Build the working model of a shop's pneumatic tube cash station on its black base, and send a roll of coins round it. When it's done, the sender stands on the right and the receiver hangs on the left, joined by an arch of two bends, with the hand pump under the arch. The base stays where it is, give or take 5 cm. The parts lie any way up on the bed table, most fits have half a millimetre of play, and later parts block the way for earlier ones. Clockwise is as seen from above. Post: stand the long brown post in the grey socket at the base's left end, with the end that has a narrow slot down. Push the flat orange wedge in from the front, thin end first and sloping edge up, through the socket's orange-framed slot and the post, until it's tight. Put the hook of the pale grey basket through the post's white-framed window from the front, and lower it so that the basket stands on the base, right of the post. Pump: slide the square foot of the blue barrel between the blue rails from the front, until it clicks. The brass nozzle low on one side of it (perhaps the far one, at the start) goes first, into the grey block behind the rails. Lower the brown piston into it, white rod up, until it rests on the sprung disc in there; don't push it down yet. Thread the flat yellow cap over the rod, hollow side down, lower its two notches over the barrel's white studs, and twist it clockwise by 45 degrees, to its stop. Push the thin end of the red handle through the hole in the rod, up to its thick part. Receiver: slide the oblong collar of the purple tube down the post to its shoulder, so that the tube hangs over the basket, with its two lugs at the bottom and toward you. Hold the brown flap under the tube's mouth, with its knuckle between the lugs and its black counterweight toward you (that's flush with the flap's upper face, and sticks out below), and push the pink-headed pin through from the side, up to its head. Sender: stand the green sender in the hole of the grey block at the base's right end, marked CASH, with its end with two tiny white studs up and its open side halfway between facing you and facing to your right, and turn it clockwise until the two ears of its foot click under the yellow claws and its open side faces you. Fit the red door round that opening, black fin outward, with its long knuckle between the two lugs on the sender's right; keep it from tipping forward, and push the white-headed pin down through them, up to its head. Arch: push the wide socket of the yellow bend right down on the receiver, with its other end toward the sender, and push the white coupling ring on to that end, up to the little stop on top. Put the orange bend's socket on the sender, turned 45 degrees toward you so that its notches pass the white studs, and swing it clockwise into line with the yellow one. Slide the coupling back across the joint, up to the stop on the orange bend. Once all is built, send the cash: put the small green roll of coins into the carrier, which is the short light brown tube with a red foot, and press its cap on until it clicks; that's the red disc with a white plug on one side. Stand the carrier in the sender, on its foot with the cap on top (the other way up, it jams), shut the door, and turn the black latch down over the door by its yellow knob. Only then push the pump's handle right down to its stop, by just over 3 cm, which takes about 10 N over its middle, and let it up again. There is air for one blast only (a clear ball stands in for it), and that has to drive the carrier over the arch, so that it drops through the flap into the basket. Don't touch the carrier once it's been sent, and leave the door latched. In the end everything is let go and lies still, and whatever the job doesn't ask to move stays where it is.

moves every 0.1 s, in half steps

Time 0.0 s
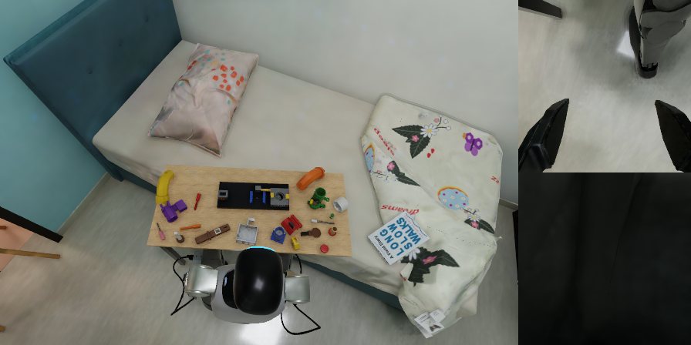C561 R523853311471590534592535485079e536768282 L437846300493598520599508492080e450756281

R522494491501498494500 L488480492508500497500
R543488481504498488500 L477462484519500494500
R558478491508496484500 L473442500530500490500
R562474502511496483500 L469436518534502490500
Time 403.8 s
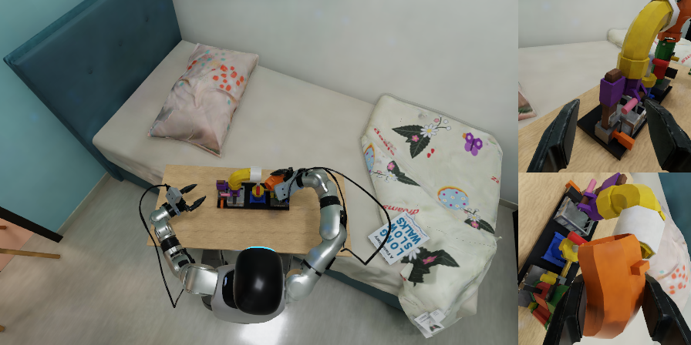C561 R516727366427562529469432566044e557700310 L450743362577501563563500423060e439748293

R497488501
R499490502
R501490503
R499490502
R499490502
R501490503
R501490503
R501490503
R499490502
R499490502
R499490502
R499494502
R499496502504500502490
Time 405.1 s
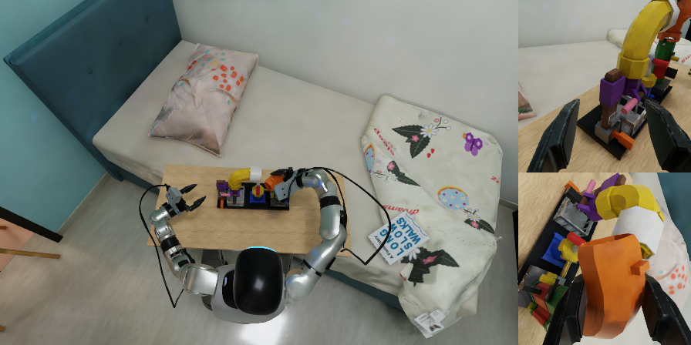C561 R516726366426561529469431566044e558700310 L450743362577501563563500423060e439748293

R500498500
R500502500504498500490
R501506498
R502506501
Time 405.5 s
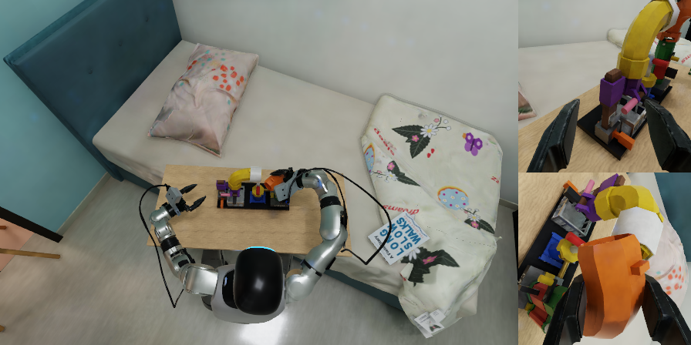C561 R516727366426560530469430564044e558700310 L450743362577501563563500423060e439748293

R503508499
R503510499
R503510499
R503510499
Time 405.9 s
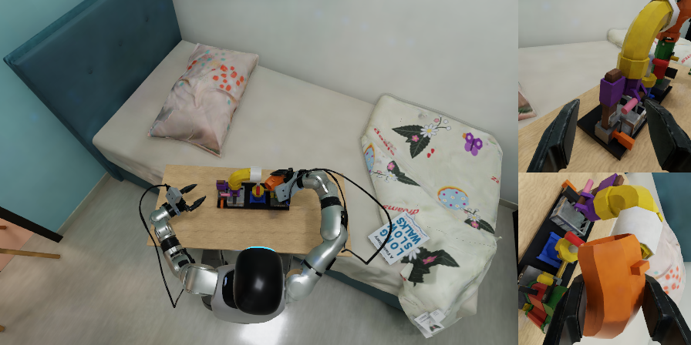C561 R516727366425559531469429563044e558700310 L450743362577501563563500423060e439748293

R501510498
R501510498
R503510499
R503510499
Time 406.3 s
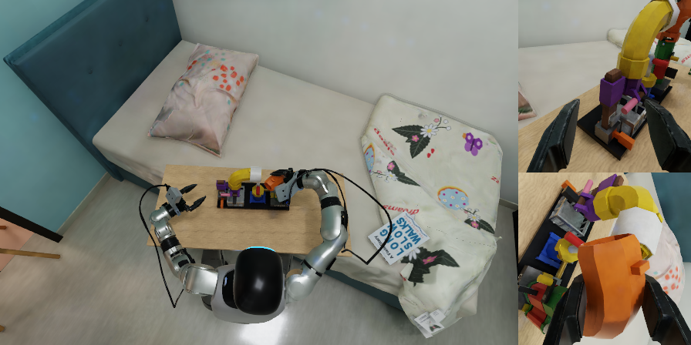C561 R516727366425559531469428563044e558700310 L450743362577501563563500423060e439748293

R503510499
R503510499
R503510499
R503510499
R503510499
R503510499
R503508499
hold
R499494502
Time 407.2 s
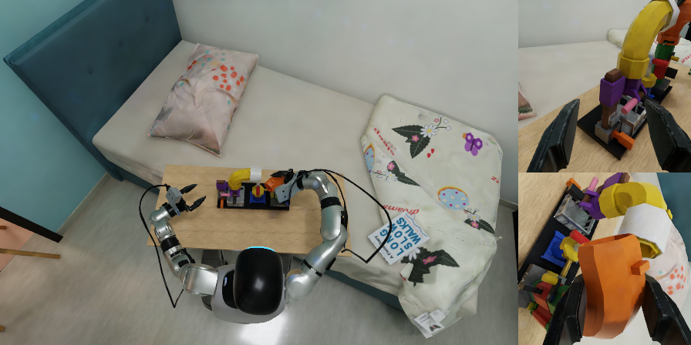C561 R517729365426561530469430564044e558701310 L450743362577501563563500423060e439748293

R499494502
R499494502
R499492502
R499492502
R499500502
R499508502500500500490
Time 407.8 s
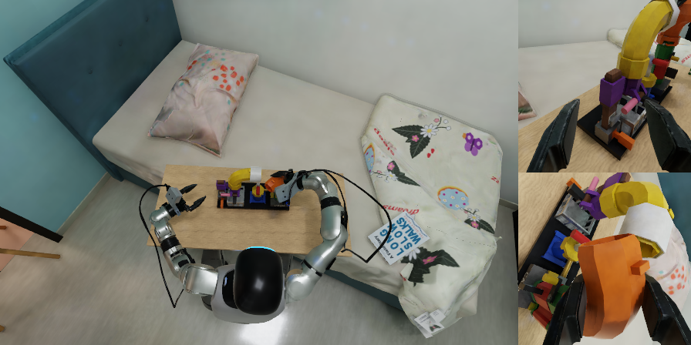C561 R517729366426561530469430565044e558701310 L450743362577501563563500423060e439748293

R500512500
R503512499499500497490
R501508498
R503506499
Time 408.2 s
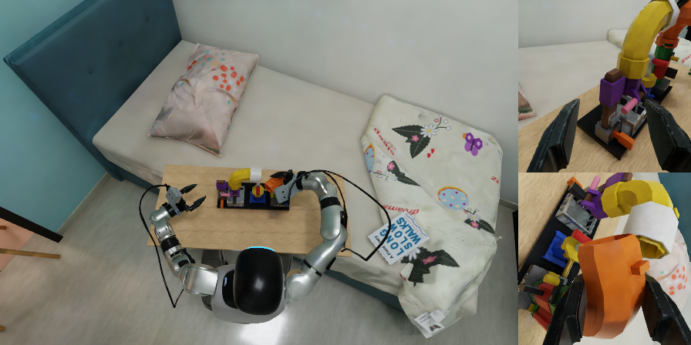C561 R516730366426561530469430564044e558701310 L450743362577501563563500423060e439748293

R503506499
R503506499
R503506499
R503506499
R503506499
R503506499
R503506499
R503506499
R503506499
R503506499
R503504499
R497500505500516500490
R493498514502530501490
R489500517502542501490
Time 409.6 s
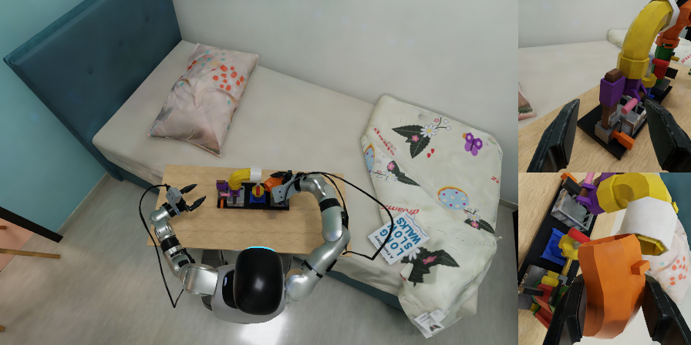C561 R516731367430561537475430567044e559698308 L450743362577501563563500423060e439748293

R492500521500546500490
R494500521500548500490
R496500522502548501490e502486487
R497500523501550503490e498492495
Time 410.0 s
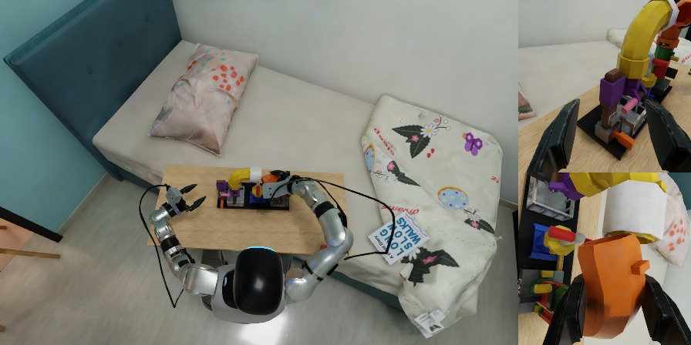C561 R515731370443561556495430571044e559693305 L450743362577501563563500423060e439748293

R496498522501548503490
R499498524500548500490
R502498523499548502490
R504498520501544503490
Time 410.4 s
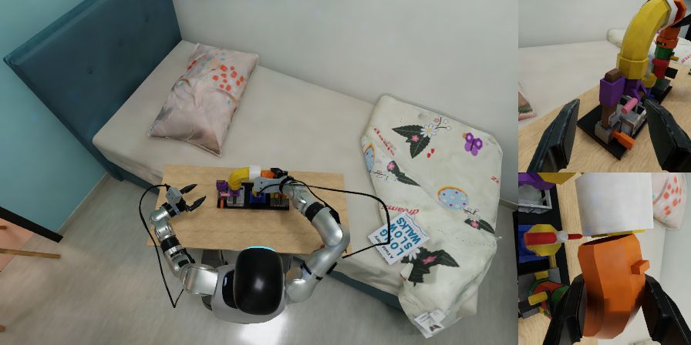C561 R514731374461561569514430570044e556691305 L450743362577501563563500423060e439748293

R507498517501538503490
R504498511502524501490
R504498506500512500490
R501498503
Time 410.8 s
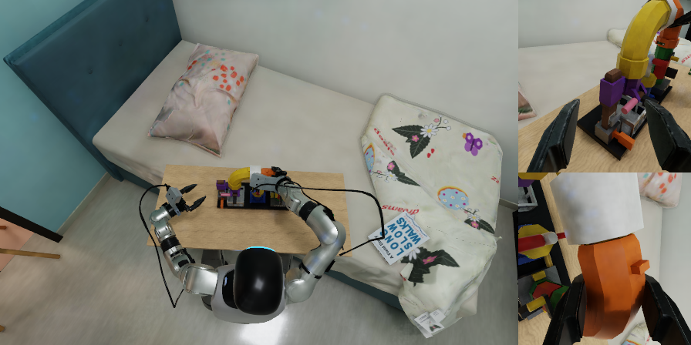C561 R515731375470560574523429567044e553689306 L450743362577501563563500423060e439748293

R501496503
R501496503
R501496503
R501496503
R501496503
R501496503
R501496503
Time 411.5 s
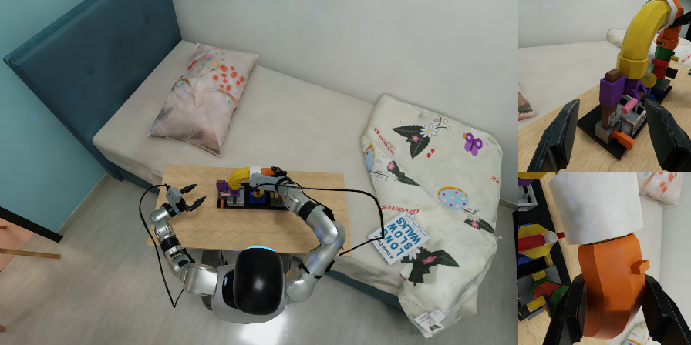C561 R515731375471561574523430567044e553689306 L450743362577501563563500423060e439748293

R499496502
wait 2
R501500503
R501502503500500500490
R501502503500500500518
R501502503498500499518
R502502501500500500515
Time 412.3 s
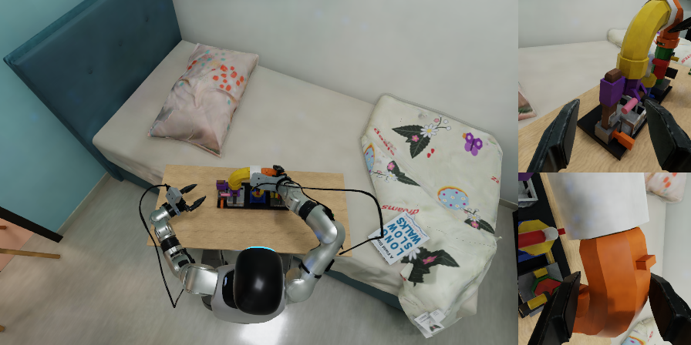C561 R516732375472562573524431568060e552690307 L450743362577501563563500423060e439748293

R495494502
R495494502
R494494499
R494492499
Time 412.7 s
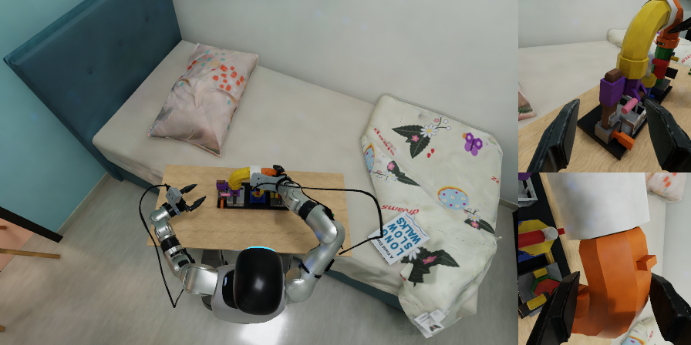C561 R516732376472562573524431568060e553689306 L450743362577501563563500423060e439748294

R502478483 L528480503506504519510
R510462467 L555458505512506539510
R528462453500498518500 L596440510520512572505e472474511
R541472449497496532500 L621432513526514591500e464452536
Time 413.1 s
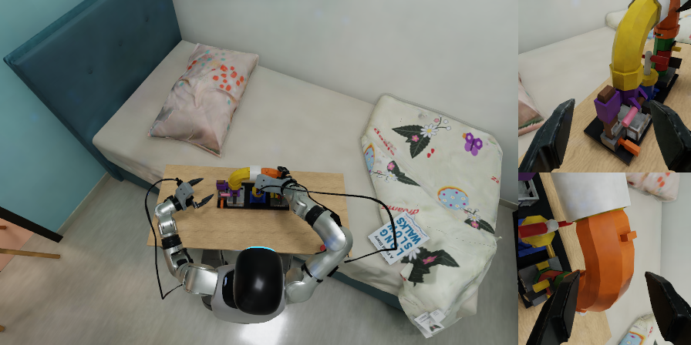C561 R521727370470560574530432567060e559690300 L461734363578518560556525421069e437745296

R561494454496494561500 L641438517530518602500
R568508458497490577500 L646450517531516605500
R573522465501490583500 L623472517527510598500
R565522468505490580500 L606488517523504588500
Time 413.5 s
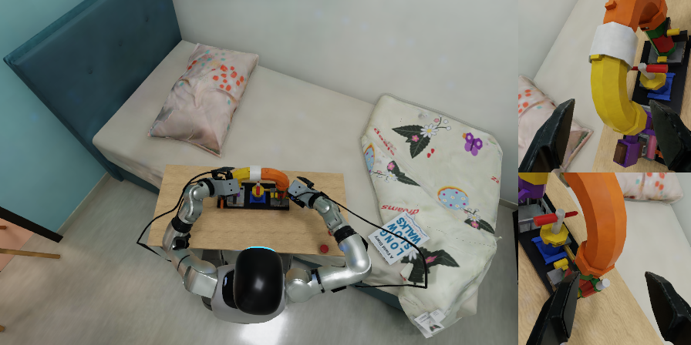C561 R537732363446544572558458570060e574703289 L487723366564550558516566426069e435729311

R564520474506492577500 L572506518516500566500
R563516476508494578500 L549514518511498550500
R563512482510496570500 L517514515504494527500
R563508487511500563500 L503502513502494510500
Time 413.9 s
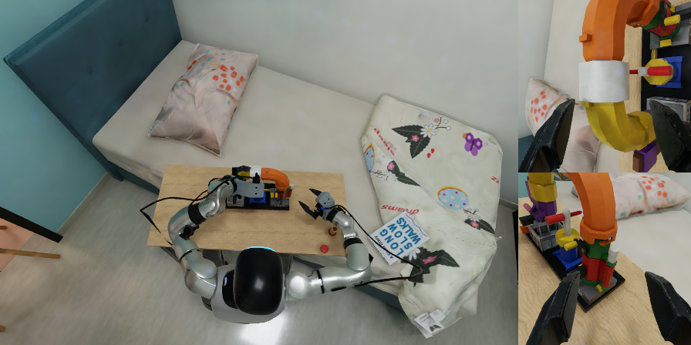C561 R548742358430520569568489572060e577713287 L496725367550563560494572430069e441719319

R550500494513502549500e501546521 L494498508
R541496498513504538500e503550508 L496490509
R522476504516502521500 L497488510
R508462511517500511500 L497488510
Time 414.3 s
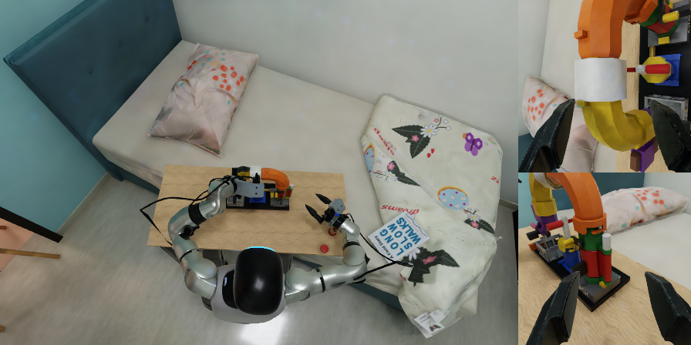C561 R554746356429505570570502571060e577720290 L496726367549564560494571430069e441719319

R501468507513500504500 L496488509
R501484503507502504500 L496486507505496498500
R499488502505502503500 L498486508505496498500
R499490502 L497486510504496497500
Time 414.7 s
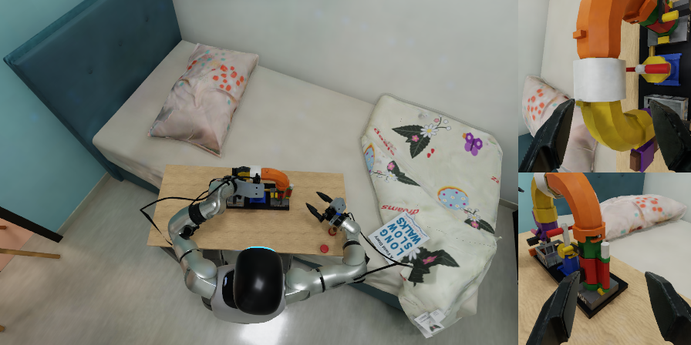C561 R554744357429503570570501571060e577720290 L496726367548564560494571430069e441719319

R500490500 L496486509
R500490500 L497486510
R500490500 L498484508504498497500
R500490500 L498484508504498497500
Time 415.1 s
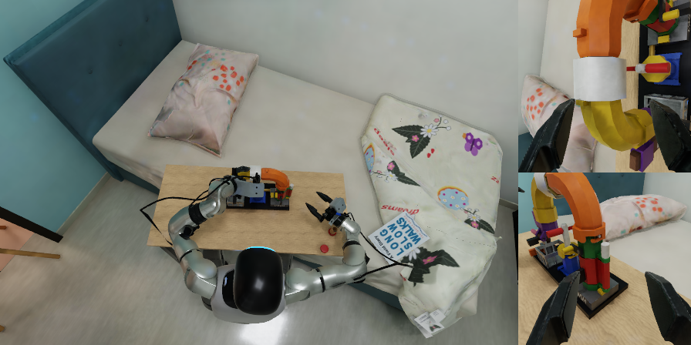C561 R554744357429503570570502571060e577720290 L496726367548564560494570429069e441719319

R500490500 L498484508504498497500
R500490500 L498486508504496496500
R500490500 L498484508504496496500
R500490500 L498484508506496496500
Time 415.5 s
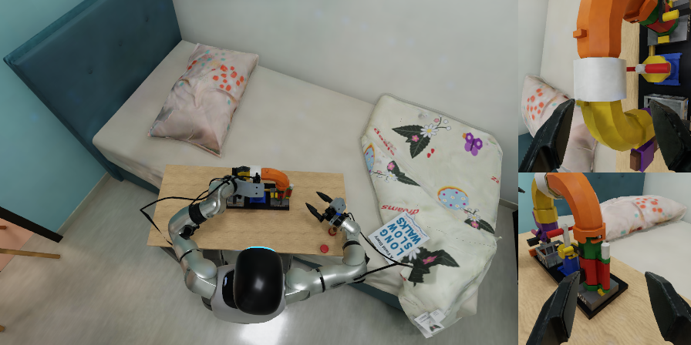C561 R554744357429502570570501571060e577720290 L496726367548564560494571429069e442719319

R500490500 L498486508504498497500
R502494501 L498486508504498497500
L496486509504496497500
L496486507504496496500
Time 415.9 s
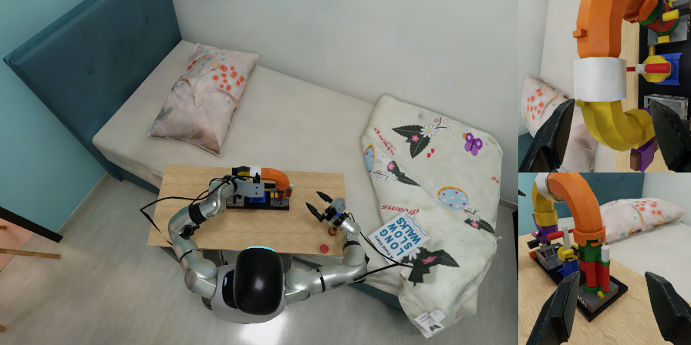C561 R554743357429501570570501571060e577720290 L496726367548564560494571429069e442719319

L498486508504496496500
L498484508506498496500
L497484510504496497500
L497486510504496497500
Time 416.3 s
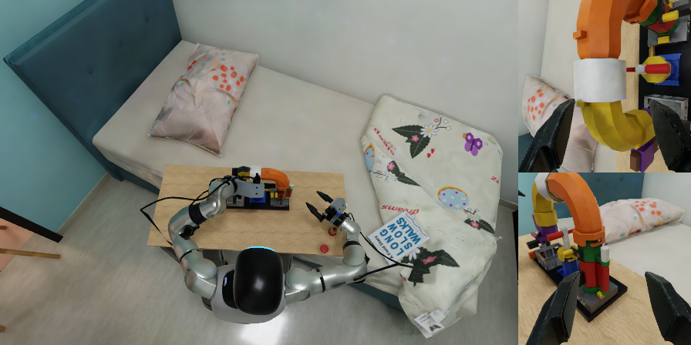C561 R554743357429501570570501571060e577720290 L496726367548564560494571430069e442719319

L496486509504496497500
L496488509504496497500
L496486509504496497500
L501494516503496495500
L507502526503496495500
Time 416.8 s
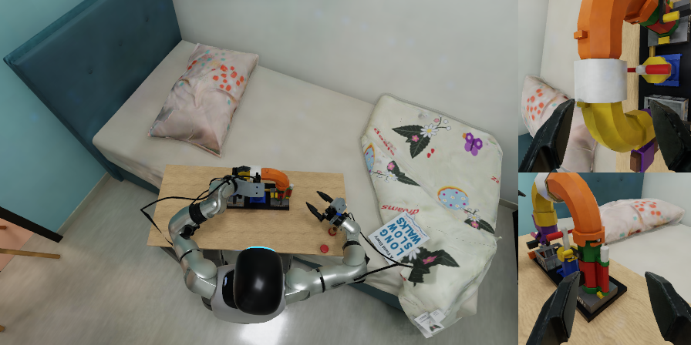C561 R554743357429501570570501571060e577720290 L496726367549564560495570429069e442719320

L511506532503496495500
L510510534501496494500
L504502524503496495500
L500500513
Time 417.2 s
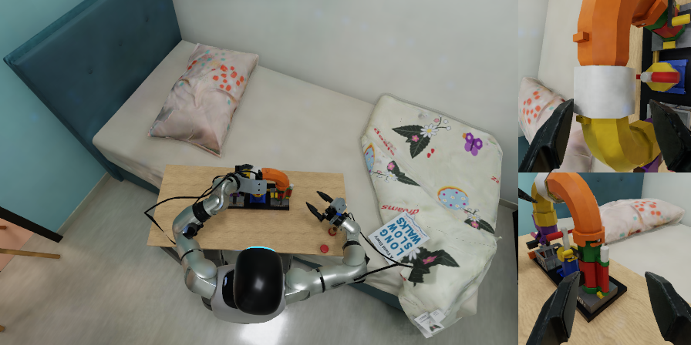C561 R554743357429501570570501571060e577720290 L498729371549563560496570429069e444721320

L497490510
L498488508
L498488508
L498490508
L498490508
L498488508
L498488508
L498488508
L498488508
L498488508
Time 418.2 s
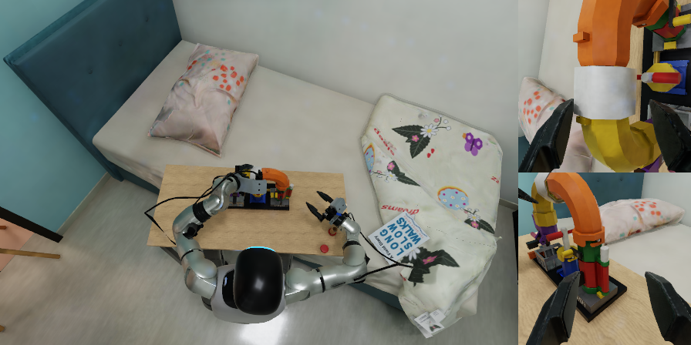C561 R554743357429501570570501571060e577720290 L499729371550563560497570429069e444721320

L496488507
L497490505
L499494502
L499496502
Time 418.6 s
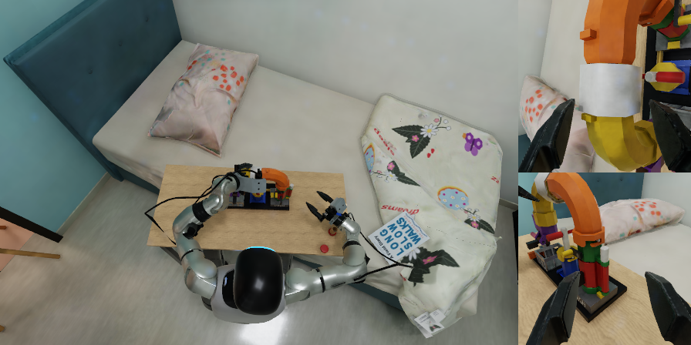C561 R554743357429501570570501571060e577720290 L498728372549562561498571430069e444721320

L501496503
L502496501
L499496502
L500496500
L500496500
L500496500
L500496500
L499496502
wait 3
L505506507
L511512514
L515518519
L517520520
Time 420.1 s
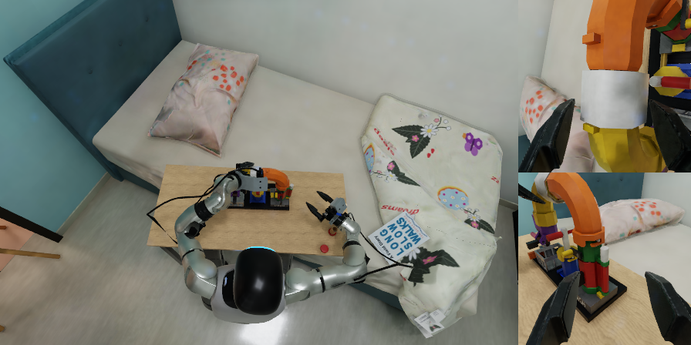C561 R554743357429501570570501571060e577720290 L500730374550561561499571430069e446722321

L512514513499500502460
L504508504499500502460
L502502501499502502460
L503502499500502500460
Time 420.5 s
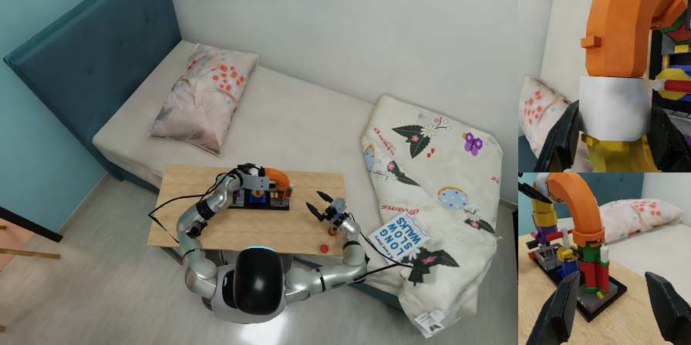C561 R554743357429501570570501571060e577720290 L501731376549562561499571430054e447722321

L503502499500502500460
L504502497500500500460
L504502497
hold
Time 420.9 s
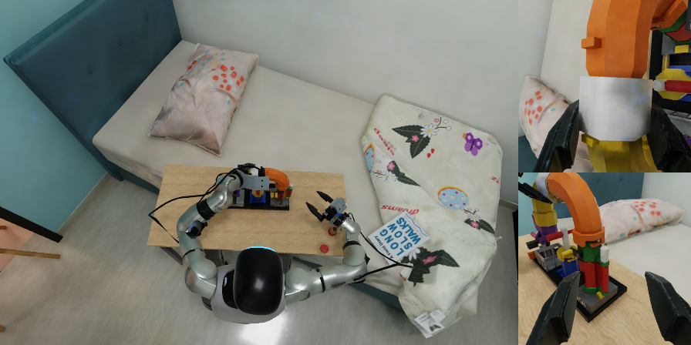C561 R554743357429501570570501571060e577720290 L501731376549562561499571430054e447722321

hold
hold
hold
hold
L500496496498504495490
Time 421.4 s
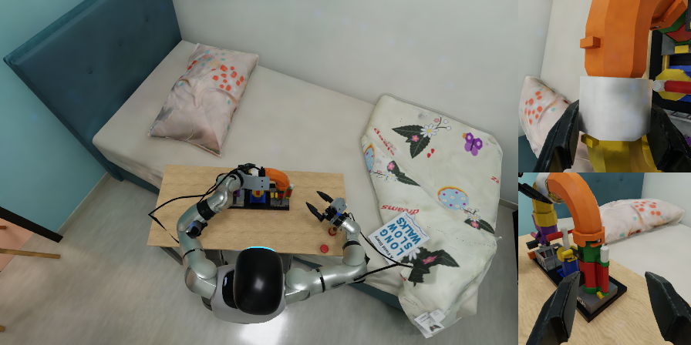C561 R554743357429501570570501571060e577720290 L501731375549561562499571430054e447722321

L499492493496506489490
L499492493496506489490
L498492495498502495490
L499494497
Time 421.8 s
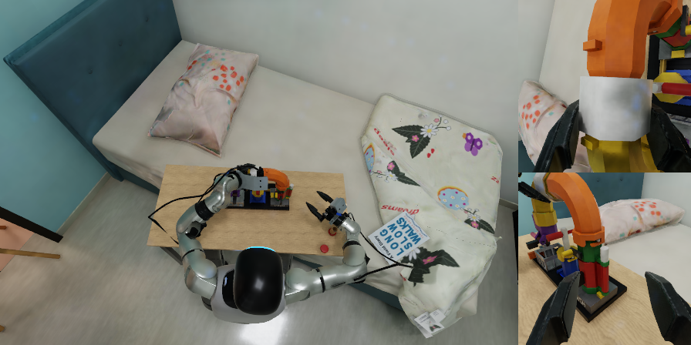C561 R554743357429501570570501571060e577720290 L501730375553560560500570429054e447723321

hold
hold
hold
hold
hold
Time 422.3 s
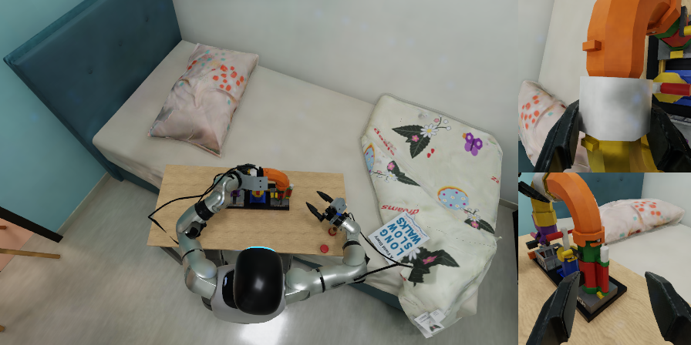C561 R554743357429501570570501571060e577720290 L501730374553560559500570429054e446723321

hold
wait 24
L501500503
hold
hold
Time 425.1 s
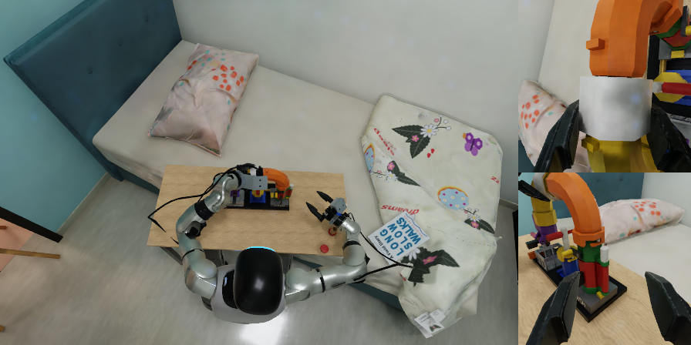C561 R554743357429501570570501571060e577720290 L501730375553560559500570429054e447723321

hold
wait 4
L506502501
L509502500
L511502501
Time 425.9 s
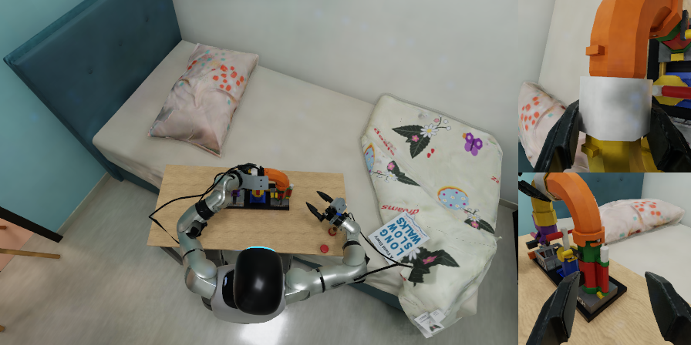C561 R554743357429501570570501571060e577720290 L502730375554560559500570429054e447723321

L509502500
L511500501
L511500501
L511502501
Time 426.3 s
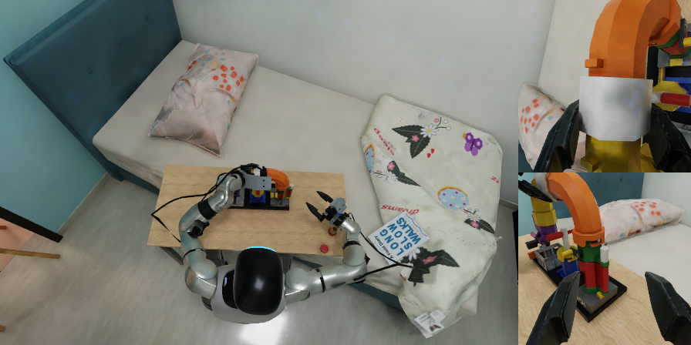C561 R554743357429501570570501571060e577720290 L504730374554560559500570428054e449723322

L510502503
L507502504
hold
hold
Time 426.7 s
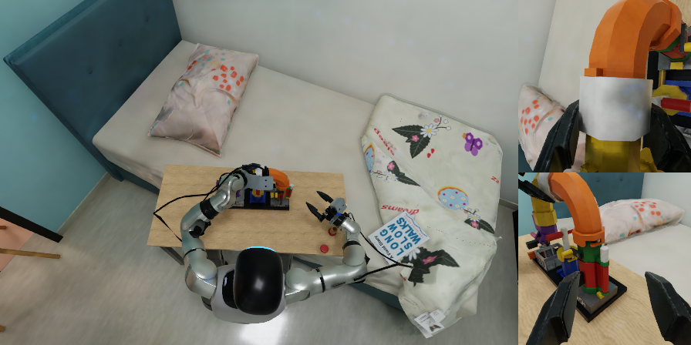C561 R554743357429501570570501571060e577720290 L506730375554560559500570429054e450723322

hold
hold
hold
L498504499502500501490
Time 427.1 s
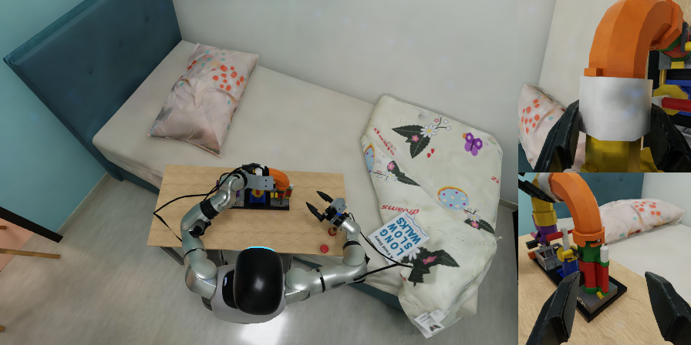C561 R554743357429501570570501571060e577720290 L506730375553560560500570429054e450723322

L498506499
L498506499
L498506499
L499506497
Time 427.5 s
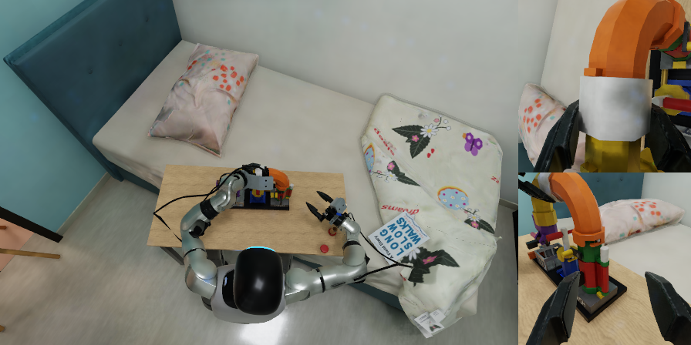C561 R554743357429501570570501571060e577719289 L505730375553559560500571430054e450723322

L499506497
L499506497
L498506499
L498506499
L499506497
L498506499
L498506499
L499506497
L498506499
L498506499
R518520496483508489468 L499504497
R538540490466516479468 L499502497
R559574480441524466481 L499502497500500500518
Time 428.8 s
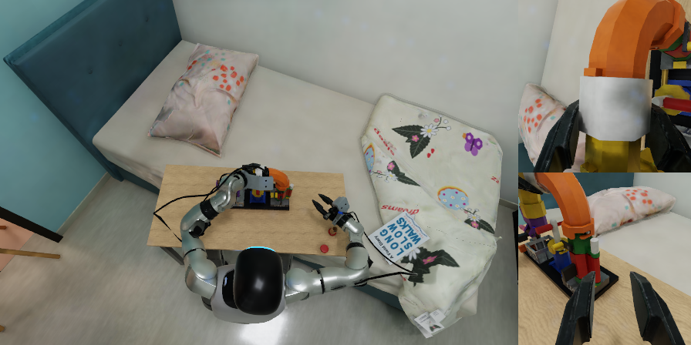C561 R559745357435513575576502565031e577717286 L506730375553559560500571430054e450723322

R572598476424532460500 L499502497500500500518
R582610470416536454500 L484488483500500500514
R585616464411536454500 L468474471
R582606465419534457500 L447464462494498486490
